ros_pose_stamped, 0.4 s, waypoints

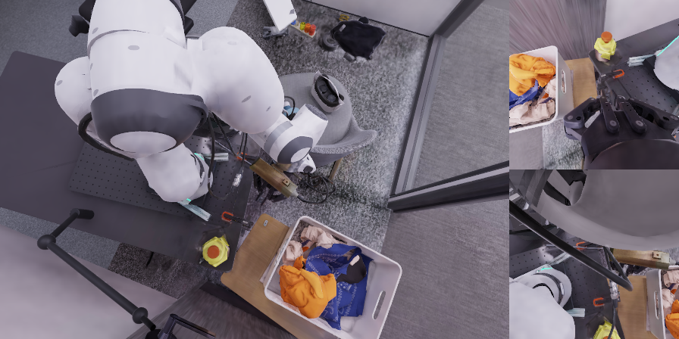R 252 -7 213, -24 -62 -75, -91 41 -5, 18. Camera 266 -134 1094, -7 24 -97, 96 26 0
pose: {position: {x: 0.2525, y: -0.0066, z: 0.2127}, orientation: {x: 0.501, y: -0.791, z: 0.211, w: 0.283}}
gripper: {position: 0.0179}

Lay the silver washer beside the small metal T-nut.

pose: {position: {x: 0.2984, y: -0.0887, z: 0.1199}, orientation: {x: 0.605, y: -0.708, z: 0.237, w: 0.277}}
gripper: {position: 0.0000}
